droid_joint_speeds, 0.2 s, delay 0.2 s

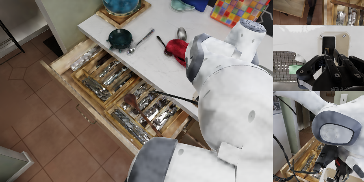R joints -20 12 -34 -116 12 120 13, 340 -437 269, -3 11 -99, 96 28 0, 22. Camera 167 -13 952, 43 -24 -87, -51 -86 -2

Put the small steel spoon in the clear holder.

[0.05, -0.18, -0.02, 0.26, -0.16, -0.38, 0.12, 0.75]
